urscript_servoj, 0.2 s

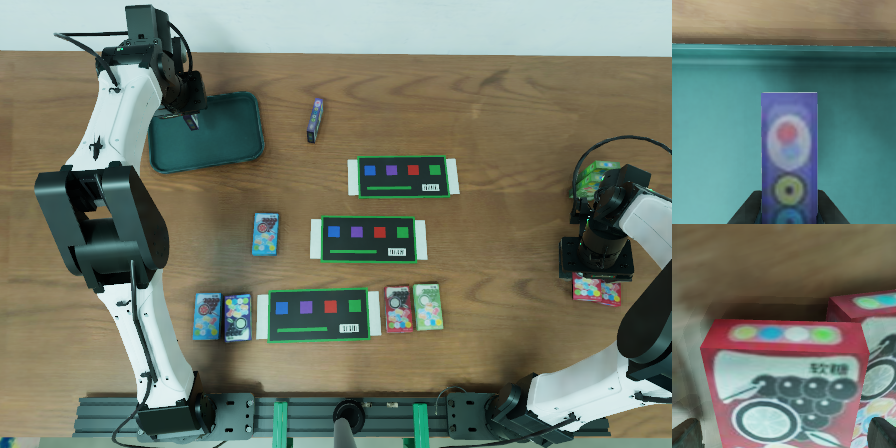R joints -26 106 60 -46 22 -16, 236 -439 29, -20 -31 -93, -14 -93 34, 59. L joints 5 134 117 -49 -1 -4, 554 309 102, 42 7 -91, 19 -98 1, 16. Camera 65 32 799, 33 -1 -94, 0 -100 1
servoj([-0.4592, 1.8554, 1.0480, -0.8092, 0.3778, -0.2852]) # right
rq_move(88) # right
servoj([0.0799, 2.3411, 2.0495, -0.8594, -0.0130, -0.0771]) # left
rq_move(210) # left

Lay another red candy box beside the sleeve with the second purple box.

servoj([-0.4592, 1.8838, 1.0513, -0.8028, 0.4005, -0.2724]) # right
rq_move(90) # right
servoj([0.0777, 2.3120, 2.0216, -0.8758, -0.0018, -0.0776]) # left
rq_move(214) # left
